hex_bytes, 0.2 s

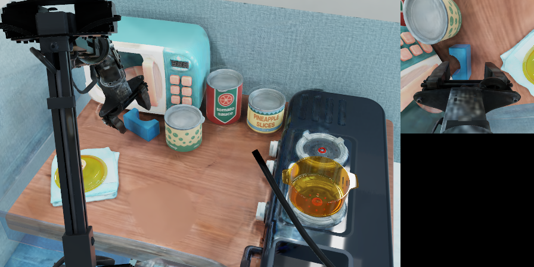R -122 569 669, 19 96 20, -65 28 -71, 55. Camera 626, 0 68 74, 100 0 0

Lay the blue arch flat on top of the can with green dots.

7F5800812800800800012
